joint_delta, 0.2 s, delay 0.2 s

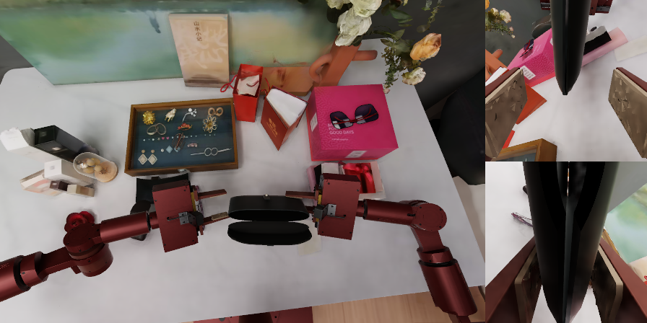R joints 120 -75 -111 -73 97 69 -113, 402 -68 160, 15 97 -21, 82 0 58, 24. L joints 42 49 0 -99 4 -11 -19, 390 98 171, 26 -94 -24, -83 -9 -55, 52. Camera 322 46 683, 33 0 -95, 0 -100 0

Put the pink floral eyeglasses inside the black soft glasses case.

R496503502498500493499489 L821569253389563759516499
